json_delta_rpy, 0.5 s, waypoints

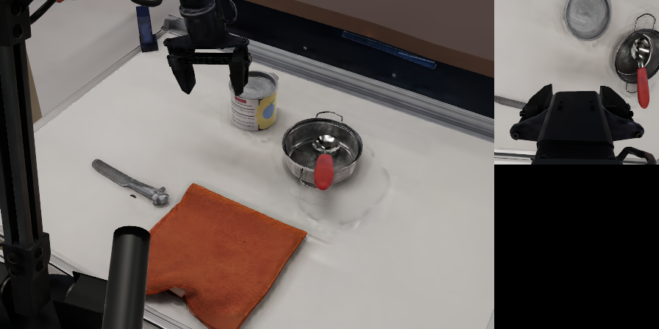R 341 55 114, 4 -15 -99, 28 -95 15, 56. Camera -165 -297 547, 63 38 -67, 52 -85 0

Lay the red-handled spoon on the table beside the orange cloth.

{"arm": {"position": {"x": -0.9, "y": -50.5, "z": -4.4}, "rotation": {"roll": 2.1, "pitch": 1.5, "yaw": 2.4}, "grip": 0.79}}
